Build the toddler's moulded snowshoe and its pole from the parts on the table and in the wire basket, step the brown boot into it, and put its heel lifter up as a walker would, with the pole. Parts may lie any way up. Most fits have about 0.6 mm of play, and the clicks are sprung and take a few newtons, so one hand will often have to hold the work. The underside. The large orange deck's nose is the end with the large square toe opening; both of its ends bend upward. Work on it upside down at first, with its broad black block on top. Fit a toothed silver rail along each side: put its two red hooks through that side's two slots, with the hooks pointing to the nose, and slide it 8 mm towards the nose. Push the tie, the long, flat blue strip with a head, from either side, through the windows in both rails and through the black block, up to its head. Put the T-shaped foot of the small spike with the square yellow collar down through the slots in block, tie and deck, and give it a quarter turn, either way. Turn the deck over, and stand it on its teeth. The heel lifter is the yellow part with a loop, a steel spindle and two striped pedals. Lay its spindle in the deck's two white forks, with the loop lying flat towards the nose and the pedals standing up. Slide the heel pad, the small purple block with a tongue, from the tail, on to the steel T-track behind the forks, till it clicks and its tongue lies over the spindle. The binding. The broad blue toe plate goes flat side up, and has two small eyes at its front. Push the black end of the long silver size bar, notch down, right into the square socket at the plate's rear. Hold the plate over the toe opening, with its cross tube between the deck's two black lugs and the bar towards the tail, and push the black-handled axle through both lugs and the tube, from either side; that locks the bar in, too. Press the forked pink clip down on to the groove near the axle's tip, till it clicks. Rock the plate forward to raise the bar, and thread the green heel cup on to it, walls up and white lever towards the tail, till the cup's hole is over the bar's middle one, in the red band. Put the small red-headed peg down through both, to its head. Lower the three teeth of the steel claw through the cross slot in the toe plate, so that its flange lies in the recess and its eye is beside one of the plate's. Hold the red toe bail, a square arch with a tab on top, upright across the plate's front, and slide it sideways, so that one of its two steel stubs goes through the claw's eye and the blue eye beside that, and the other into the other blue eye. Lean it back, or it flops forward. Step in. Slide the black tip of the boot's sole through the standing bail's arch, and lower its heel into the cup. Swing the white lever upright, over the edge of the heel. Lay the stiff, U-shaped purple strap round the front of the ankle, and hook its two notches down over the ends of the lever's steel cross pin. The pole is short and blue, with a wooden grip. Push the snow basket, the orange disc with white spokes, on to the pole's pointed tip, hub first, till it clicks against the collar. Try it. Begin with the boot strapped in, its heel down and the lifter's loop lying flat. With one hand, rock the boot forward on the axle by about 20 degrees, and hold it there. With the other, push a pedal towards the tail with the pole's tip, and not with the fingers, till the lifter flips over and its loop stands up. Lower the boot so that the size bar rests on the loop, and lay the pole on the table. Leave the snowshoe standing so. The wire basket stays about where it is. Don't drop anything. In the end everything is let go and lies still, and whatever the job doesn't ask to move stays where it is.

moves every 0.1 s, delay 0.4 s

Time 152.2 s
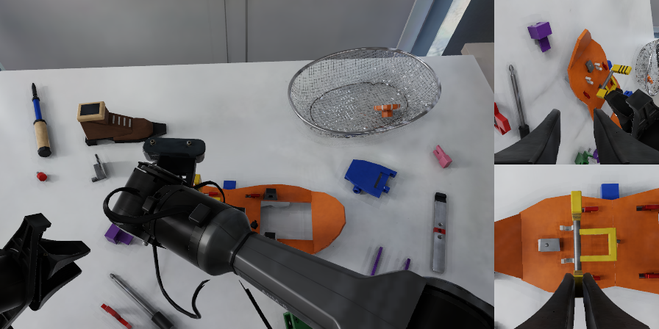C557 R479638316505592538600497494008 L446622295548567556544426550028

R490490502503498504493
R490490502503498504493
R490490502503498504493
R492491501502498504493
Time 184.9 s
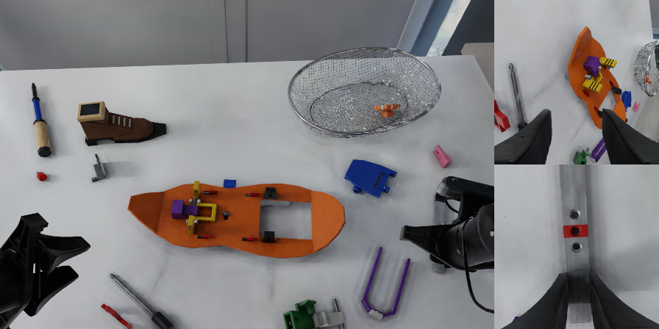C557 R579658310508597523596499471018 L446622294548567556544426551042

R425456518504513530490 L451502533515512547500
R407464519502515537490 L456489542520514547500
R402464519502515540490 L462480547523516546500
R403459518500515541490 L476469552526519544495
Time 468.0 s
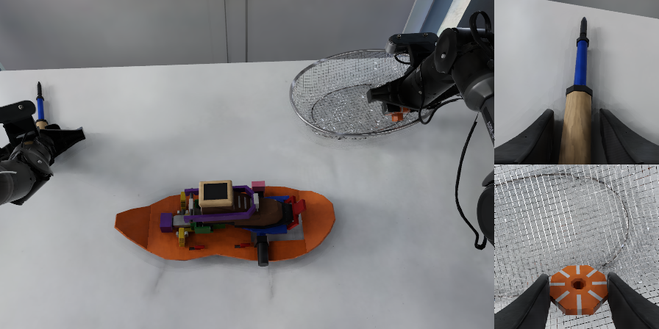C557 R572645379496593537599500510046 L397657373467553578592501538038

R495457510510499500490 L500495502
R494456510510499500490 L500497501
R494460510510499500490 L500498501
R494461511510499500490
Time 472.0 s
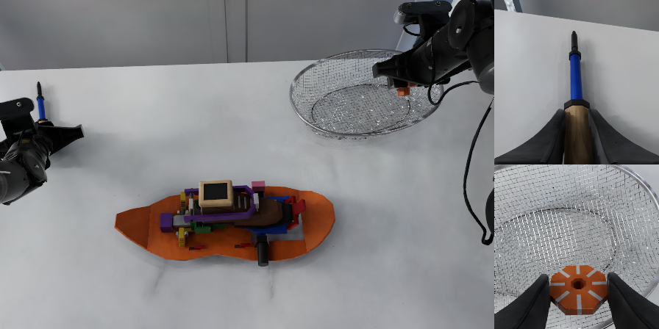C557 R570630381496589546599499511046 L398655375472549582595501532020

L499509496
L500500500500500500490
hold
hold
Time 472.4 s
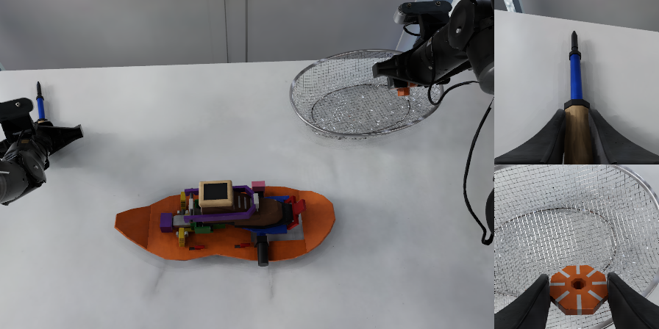C557 R570630381496589546599499511046 L397655375472549582595501532020

hold
R489493498500502504490 L499486499
R478487495500505508490 L499470498
R460477489500508515490 L506449496
R446471484499511520490 L514428498502502501490
R432464479498513525490 L541421495506509504490
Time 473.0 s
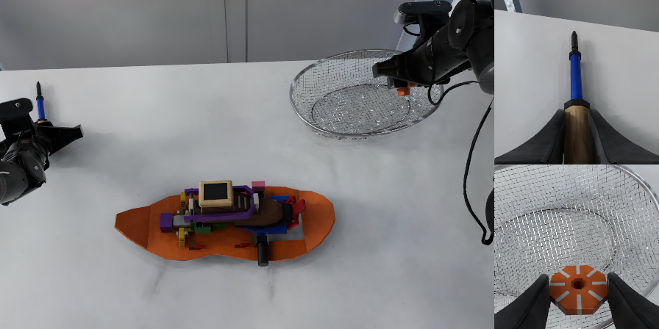C557 R570630381496589546599499510046 L397655375472549583595501532020

R426460475497514528490 L565425490509515507490
R425459469495515530490 L584439481509520507490
R426459465493515530490 L590446476510522508490
R429460460491515530490 L587447470512522507490
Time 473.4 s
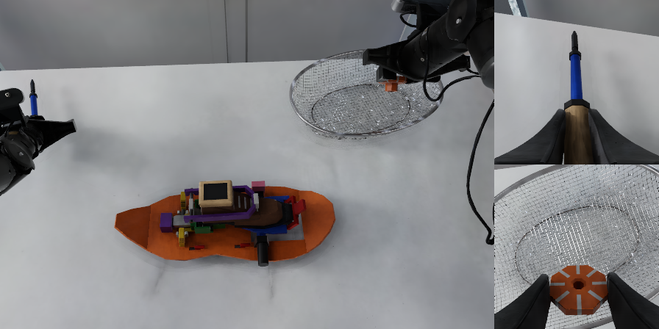C557 R560622378488588546599514500046 L398646372472553580595502532020

R432461456489514529490 L583446467514522505490
R439470456489512525490 L581448461515523503490
R445478457490509520490 L580450457515524502490
R458492464494506512490 L578453451514525501490
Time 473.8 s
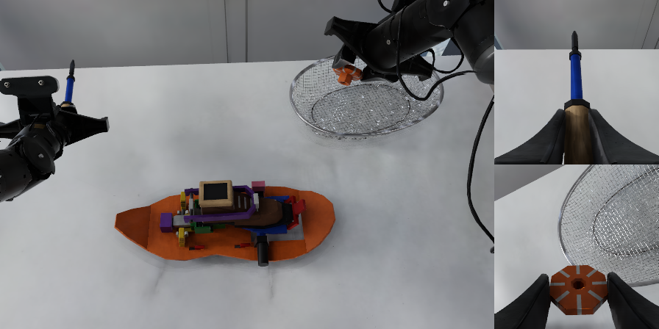C557 R537608367469584544589542483046 L423632365487549586599509510020

R468503471497503506490 L576455446514525500490
R481506483499501503490 L571459440513526498490
R490504493 L568462436513527496490
R496502499 L561465435511526495490
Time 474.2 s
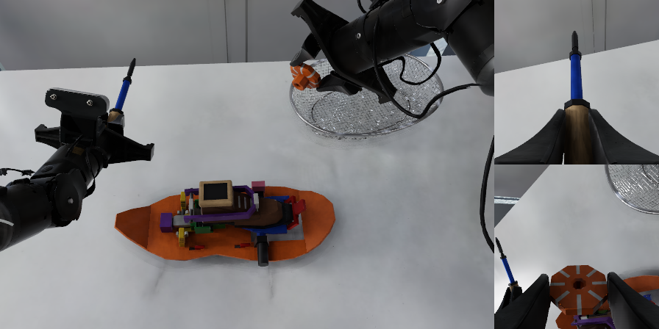C557 R519598352454579540573559466046 L449623352508542591598514485020

R497500499 L556468436510525495490
R497500499 L544471446509521494490
R497501499 L534473455508517494490
R497501499 L522476473507511494490
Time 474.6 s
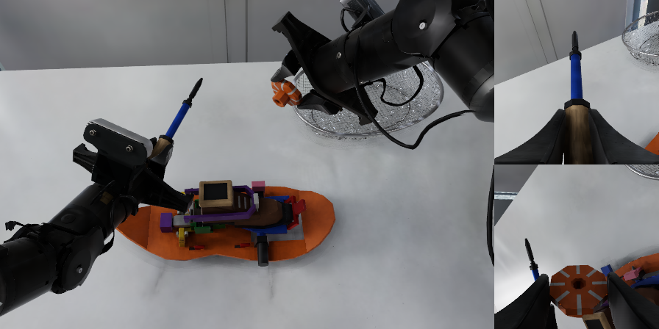C557 R514599346453578540570561464046 L471617332533536587590517459020

R498501499 L514477487506506495490
R498501499 L508478496506503495490
L507478499505501495490
L507479499505501495490
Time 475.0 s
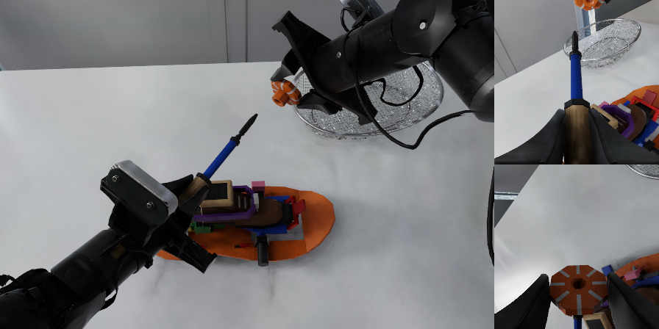C557 R513598346452578540570561463046 L484614315552532579579518441020

L507479499505501495490
L505482501505501496490
L503487502503500497490
L502492502
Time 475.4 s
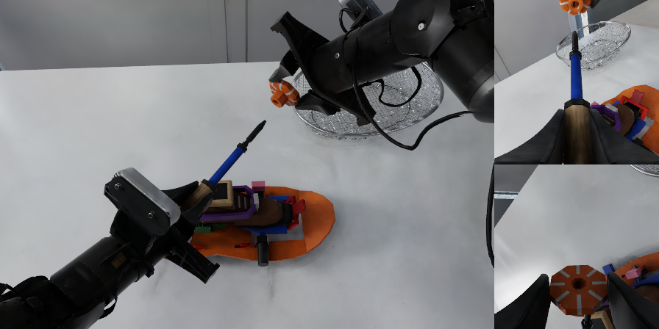C557 R513599346452578540570562463046 L486613313554531578577518439020

L501495501
hold
hold
hold
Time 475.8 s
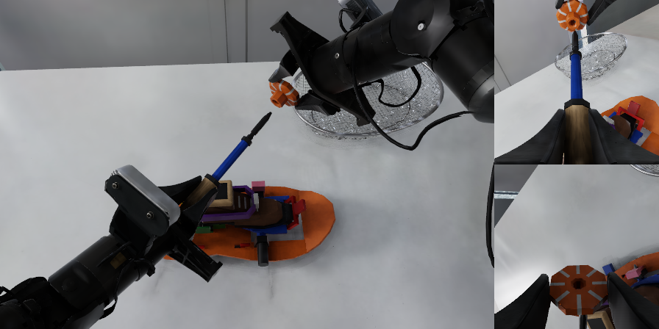C557 R513599346452578540570562463046 L487609313556527578577518439020

hold
hold
R499500498
R497500496
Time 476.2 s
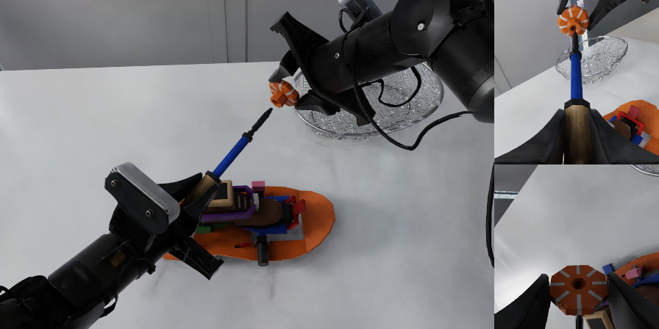C557 R513599346452578540570562463046 L487608313556526579577517439020

R497499495
R497498495
R497498495
R497499495
R496499495
R496500495
R497500495
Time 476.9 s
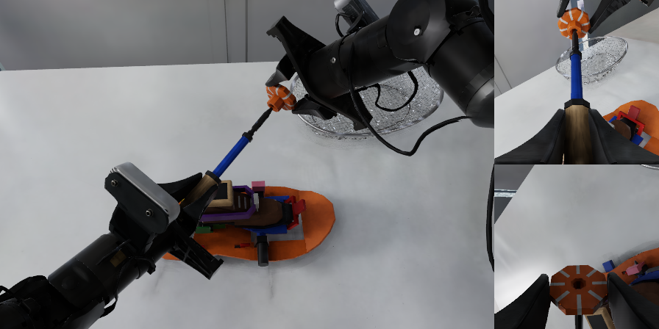C557 R512599344452578539570561463046 L487608313556526579577517439020

R497500496
R497500495
R496501495
R497501495
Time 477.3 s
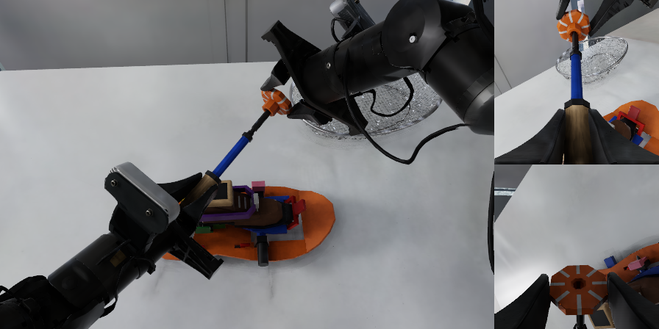C557 R510599342451578539569562463046 L487608313556526579577517439020

R496501495
R494501493
R494501493
R494501493
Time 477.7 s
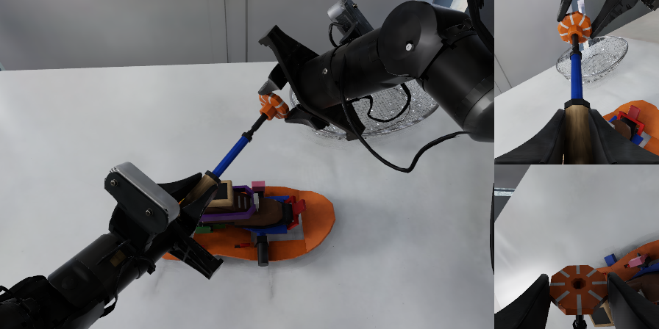C557 R509600341452578540569562462046 L487608313556526579578517439020

R495501493
R495501494
R495501494
R495501494
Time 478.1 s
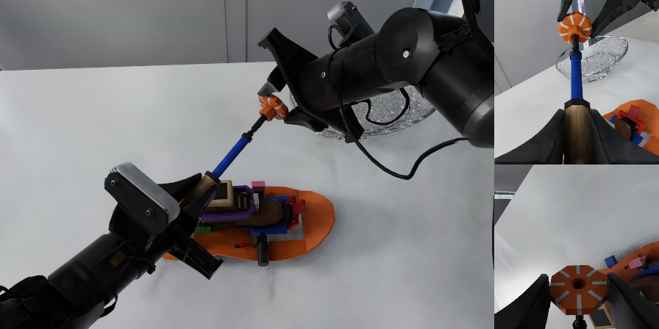C557 R509600341452577542569562462046 L487608313556526579578517439020

R495501494
R496501495
R496501495
R500500500500500500490
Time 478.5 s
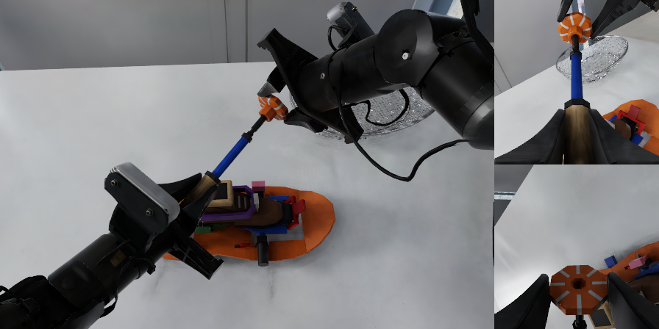C557 R509600341453577542569562463046 L487608313556526579578517439020

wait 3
R502501501499499500490
R503503501498499501490
R500504499
R498503497
R495505494
R493506491
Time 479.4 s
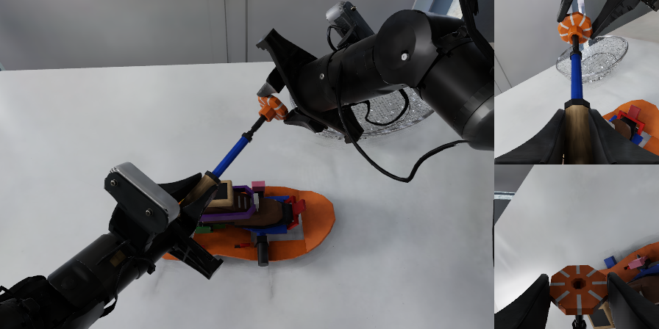C557 R509600341453577542569562463046 L487608313556526579578517439020

R491506489
R489506488
R489505489
R489505489497498500490 L500498502
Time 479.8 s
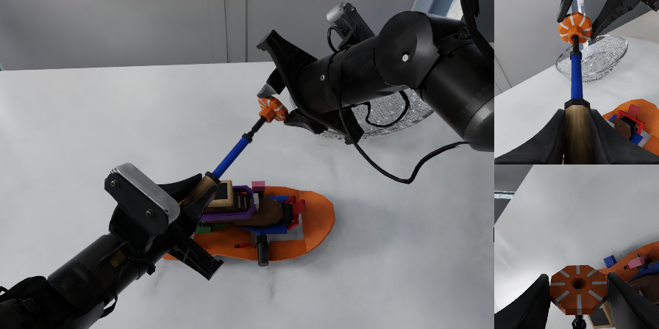C557 R509600340453577542569562463046 L487608313556526579577517439020

R488504489497497500490 L501498502
R488504488497497500490 L501497502
R488505488497497500490 L501497502
R487505487497497500490 L501497502
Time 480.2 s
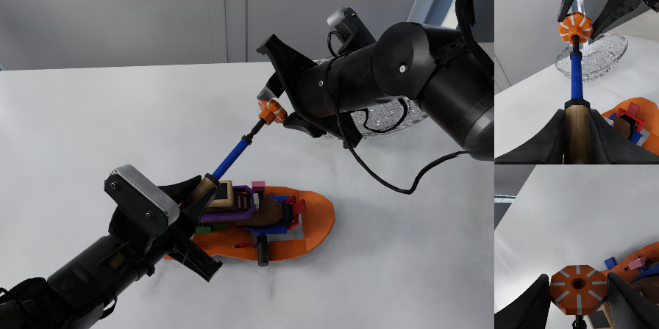C557 R509601340454577544568563463046 L487609313556527578577517439020

R487505487497497501490 L501497502
R487505487497497501490 L501497502
R486505487496496501490 L501497502
R486505486496496501490 L501497502
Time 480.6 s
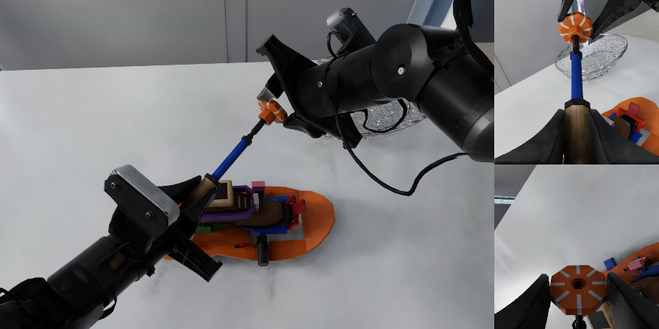C557 R509601340454577545569563463046 L487609313556527578577517439020

R486505486496496501490 L501497502
R485505486496496501490 L501497502
R485505485496496501490 L501497502
R485505485496496501490 L501497502
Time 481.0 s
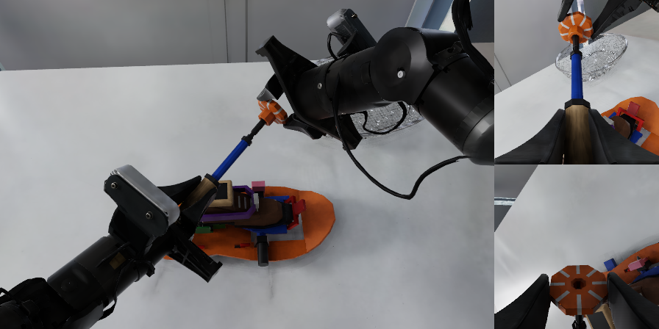C557 R509601340454576546568563463046 L487609313556527578577517439020

R484505485496496501490 L501496502
R484505485496496501490 L501496503
R484504485496496501490 L501496503
R484504485496496501490 L501496503
R484504484496496501490 L501496503
R484505484496496501490 L501496503
R500500500500500500490 L501496503
L501496503
R498500499 L501496503
R498501498 L501496503
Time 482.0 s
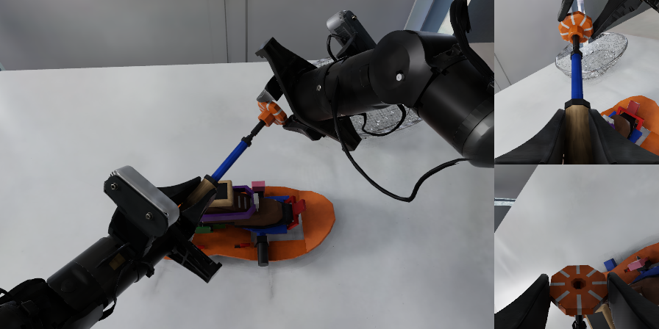C557 R509601340455576546568563463046 L487609313556527578577517439020

R498501498 L501496502
R498501498 L501496502
R498501498 L501496502
R498501498 L501496502
R498501498 L501496502
R498501498 L501496502
R498501498 L501496502
R498501498 L501496502
R499502500496496501490 L501496502
R499503501492493502490 L501496502
R495504498492493502490 L501497502
R491507493493494502490
R489509490495496502490
R488509488496496502490
